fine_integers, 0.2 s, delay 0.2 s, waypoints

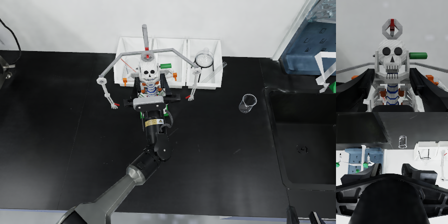R 209 -331 268, 85 -15 -50, 15 99 -3, 33. L 561 55 306, 97 15 21, 16 -99 -1, 59. Camera 170 -13 839, 47 2 -88, 4 -100 0
20921,-33104,26765,1418,20902,-1305,3319,56144,5500,30637,-18899,-1378,-23396,5868

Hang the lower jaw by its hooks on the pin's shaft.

20908,-33115,26774,1486,20940,-1275,3414,56244,5508,30216,-18840,-1546,-23206,1753
